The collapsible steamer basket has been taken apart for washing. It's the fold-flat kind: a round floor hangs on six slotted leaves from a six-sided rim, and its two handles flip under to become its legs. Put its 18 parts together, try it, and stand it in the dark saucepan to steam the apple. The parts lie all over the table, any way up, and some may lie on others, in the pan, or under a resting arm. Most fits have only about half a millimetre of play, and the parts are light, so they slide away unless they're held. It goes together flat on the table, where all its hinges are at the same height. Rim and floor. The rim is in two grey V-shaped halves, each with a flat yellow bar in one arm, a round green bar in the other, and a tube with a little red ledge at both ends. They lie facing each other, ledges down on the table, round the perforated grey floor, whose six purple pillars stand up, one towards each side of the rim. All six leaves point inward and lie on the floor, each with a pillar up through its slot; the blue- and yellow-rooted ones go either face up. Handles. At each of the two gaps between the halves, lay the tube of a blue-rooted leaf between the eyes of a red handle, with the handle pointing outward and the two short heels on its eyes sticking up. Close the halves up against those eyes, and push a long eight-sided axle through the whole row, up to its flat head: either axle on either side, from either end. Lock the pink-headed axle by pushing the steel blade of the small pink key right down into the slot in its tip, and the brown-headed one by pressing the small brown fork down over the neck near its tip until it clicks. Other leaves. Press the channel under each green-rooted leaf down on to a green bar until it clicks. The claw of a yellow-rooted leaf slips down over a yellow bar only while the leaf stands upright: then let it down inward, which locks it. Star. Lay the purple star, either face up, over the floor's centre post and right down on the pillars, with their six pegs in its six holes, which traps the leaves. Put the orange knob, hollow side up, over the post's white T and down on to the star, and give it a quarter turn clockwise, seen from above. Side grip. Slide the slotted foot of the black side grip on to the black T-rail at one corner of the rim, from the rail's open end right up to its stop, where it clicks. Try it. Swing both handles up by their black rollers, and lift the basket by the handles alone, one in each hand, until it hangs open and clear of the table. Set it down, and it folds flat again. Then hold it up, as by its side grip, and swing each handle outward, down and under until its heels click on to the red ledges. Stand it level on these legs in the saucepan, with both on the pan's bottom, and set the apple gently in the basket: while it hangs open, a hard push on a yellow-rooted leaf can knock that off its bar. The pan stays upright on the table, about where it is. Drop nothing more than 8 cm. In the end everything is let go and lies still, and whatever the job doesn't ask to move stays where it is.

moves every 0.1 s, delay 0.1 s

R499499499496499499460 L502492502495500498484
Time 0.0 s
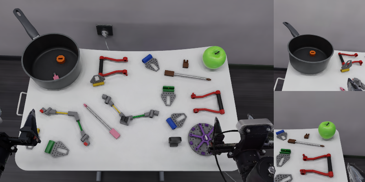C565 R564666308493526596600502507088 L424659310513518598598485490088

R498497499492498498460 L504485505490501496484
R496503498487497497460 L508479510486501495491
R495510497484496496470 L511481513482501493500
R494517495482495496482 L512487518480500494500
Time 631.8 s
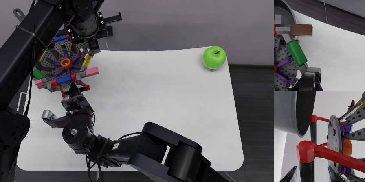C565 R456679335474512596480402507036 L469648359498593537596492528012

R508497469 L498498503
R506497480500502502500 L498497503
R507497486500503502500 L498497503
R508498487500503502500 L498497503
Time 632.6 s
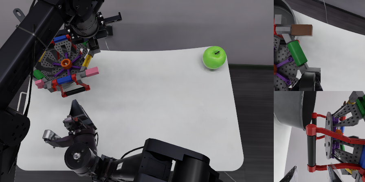C565 R459677321473512596480402507036 L469648359497593536596492528012

R505499493500503501500 L498498503
R505499493 L498498503
R506499493 L498498503
R505500495 L498498503
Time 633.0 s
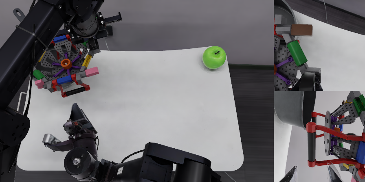C565 R459676318474512596480402507036 L469648359497593536596492528012

R504500498 L498498503
R504501499 L498498503
R504501500 L498498503
R503501500 L498498503
R503500500 L498498503
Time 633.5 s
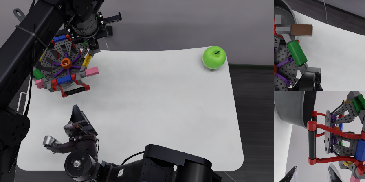C565 R460676317474512596480402507036 L469647360497593537596492528012

R503501500 L498499502
R503501500
R503501500
R503501500
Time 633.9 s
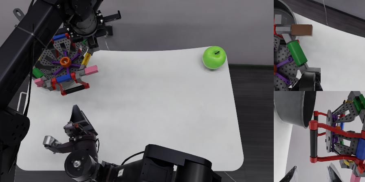C565 R460676317474512596480402507036 L469647360497592538596492528012

R503501500
R502500500
hold
hold
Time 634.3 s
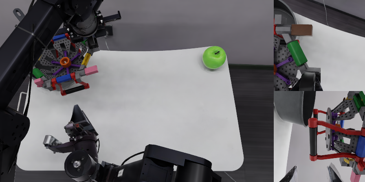C565 R460676318475512596481402507036 L469647360497593538596492528012

hold
R507500500499504504500 L497500503501501501490
R514499500498508507500 L493499507
R523499501497512510500 L489498512502501503490
R528498502497514512500 L486497515503501504490
